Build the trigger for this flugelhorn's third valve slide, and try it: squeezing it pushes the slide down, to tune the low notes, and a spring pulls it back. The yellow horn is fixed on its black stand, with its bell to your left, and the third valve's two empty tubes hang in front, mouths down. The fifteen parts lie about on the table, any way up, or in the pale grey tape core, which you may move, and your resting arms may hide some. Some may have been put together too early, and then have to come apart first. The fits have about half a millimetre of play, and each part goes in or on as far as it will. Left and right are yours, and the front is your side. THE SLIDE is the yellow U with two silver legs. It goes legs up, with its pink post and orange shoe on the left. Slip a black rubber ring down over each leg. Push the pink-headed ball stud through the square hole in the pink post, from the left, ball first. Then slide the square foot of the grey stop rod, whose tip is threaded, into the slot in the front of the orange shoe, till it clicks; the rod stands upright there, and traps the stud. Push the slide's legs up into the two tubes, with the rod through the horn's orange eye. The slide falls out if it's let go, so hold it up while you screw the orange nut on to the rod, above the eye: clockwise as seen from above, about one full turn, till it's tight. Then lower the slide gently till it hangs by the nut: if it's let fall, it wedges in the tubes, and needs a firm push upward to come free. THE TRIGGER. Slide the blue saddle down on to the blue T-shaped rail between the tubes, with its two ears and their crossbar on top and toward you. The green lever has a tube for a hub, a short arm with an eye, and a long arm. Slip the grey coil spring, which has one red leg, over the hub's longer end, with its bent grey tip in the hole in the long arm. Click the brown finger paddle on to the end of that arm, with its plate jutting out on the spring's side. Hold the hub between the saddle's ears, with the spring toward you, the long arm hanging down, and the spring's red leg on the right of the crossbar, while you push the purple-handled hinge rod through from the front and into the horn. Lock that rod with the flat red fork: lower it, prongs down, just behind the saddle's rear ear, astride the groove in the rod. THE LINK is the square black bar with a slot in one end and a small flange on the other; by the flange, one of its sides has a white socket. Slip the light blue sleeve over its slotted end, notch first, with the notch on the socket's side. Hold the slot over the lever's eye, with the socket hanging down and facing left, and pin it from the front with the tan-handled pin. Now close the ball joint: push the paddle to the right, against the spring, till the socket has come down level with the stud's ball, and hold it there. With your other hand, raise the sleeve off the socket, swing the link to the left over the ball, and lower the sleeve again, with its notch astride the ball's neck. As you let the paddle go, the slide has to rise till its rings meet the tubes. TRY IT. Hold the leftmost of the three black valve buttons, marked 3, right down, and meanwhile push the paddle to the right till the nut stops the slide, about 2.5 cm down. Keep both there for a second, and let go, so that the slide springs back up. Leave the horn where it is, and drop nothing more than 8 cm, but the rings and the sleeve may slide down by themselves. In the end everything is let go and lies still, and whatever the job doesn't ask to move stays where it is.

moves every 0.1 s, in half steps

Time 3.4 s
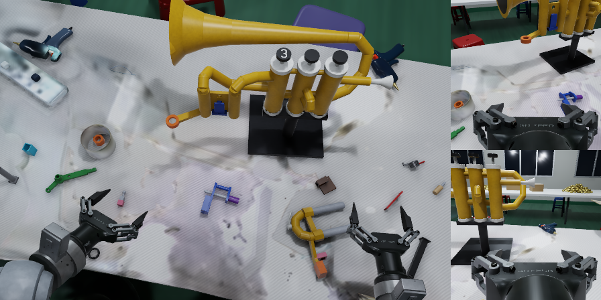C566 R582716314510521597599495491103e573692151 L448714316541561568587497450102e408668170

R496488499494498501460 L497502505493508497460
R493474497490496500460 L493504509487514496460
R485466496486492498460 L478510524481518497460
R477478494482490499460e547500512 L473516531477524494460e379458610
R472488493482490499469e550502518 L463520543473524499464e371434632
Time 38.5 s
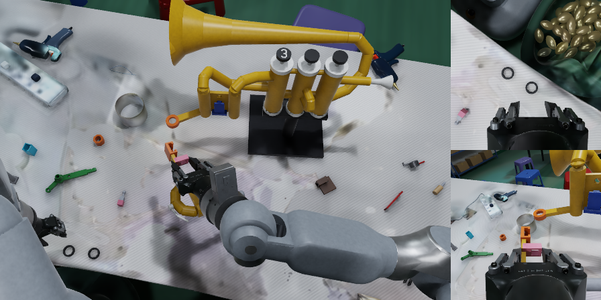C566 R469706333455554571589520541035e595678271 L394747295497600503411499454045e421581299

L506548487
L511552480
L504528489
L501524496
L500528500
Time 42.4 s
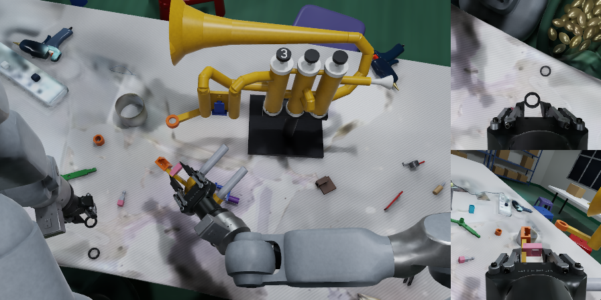C566 R467717332445529578566458562035e598670276 L417733305500600505405502469028e434566292

R496516499516490489490 L532474521502506498490e511476480
R489516498524486486490 L545464523500508498490
R496520499514490487490e498506498 L535472524502506500490
R493516497516490487490e497510496 L534474520502506500490
R494518499524488486490 L542466521500508498490
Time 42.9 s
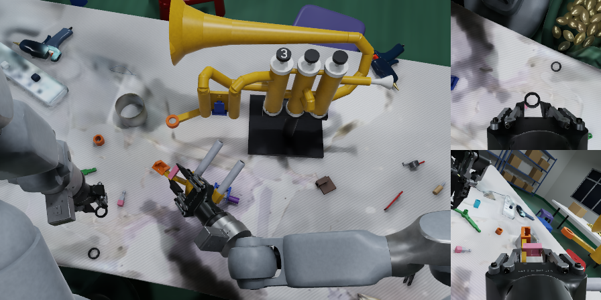C566 R465719332440522577556443560035e597669276 L424727309502600505404503472028e437561288

R498522498514492489490 L534472522502506498490e500480478
R496518499514490489490 L533474525502506500490e492482475
R489514498524486484490 L545466527500506498490
R494516499516490487490e497508496 L537472526502506498490
R494516499516490489490e501512492 L531472525502506500490
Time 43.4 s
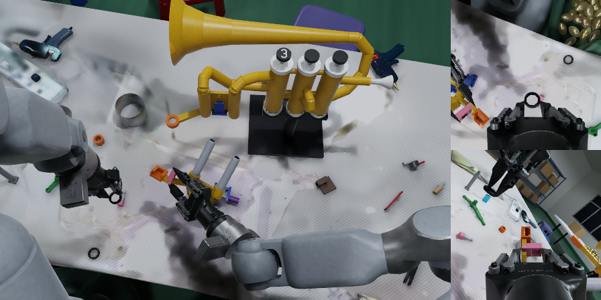C566 R464724332434516573541426554035e596668278 L435719315504600506403505478028e439556282

R496520501524488486490 L543466527500508498490e492484475
R498520500516492489490 L535474526502506498490e478490477
R494516499516490489490 L535474526504504497490
R491516497524484484490e496502501 L545466527502508498490
R496516501516490487490e503510493 L535474524502508500490
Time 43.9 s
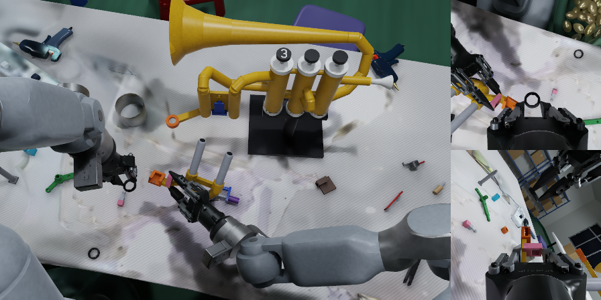C566 R462727332428511568527414543035e595667279 L443712320506600506402507484028e439553278

R500518502514494489490 L533474525502506500490e483496487
R494516499524488486490 L545466527500506498490e477496484
R496516499516490489490 L539472528503506495490
R496514501516490489490e499506496 L537474528504506497490
R489514498524486484490e497508496 L548470528502508498490
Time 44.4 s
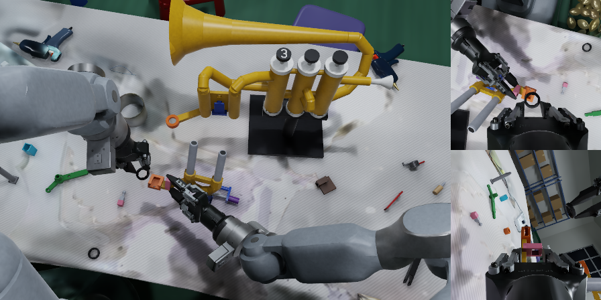C566 R461731331422508562513405529035e593667279 L453705326508600506401508489028e437552275

R501518504514492489490 L537474526502508500490e489500496
R498516502516492489490 L533476525502506500490e477504498
R491514497522488486490 L545474525499506496490
R494512499516490489490e499508496 L541476525502508498490
R496510501515492491490e506514489 L530488523502508500490
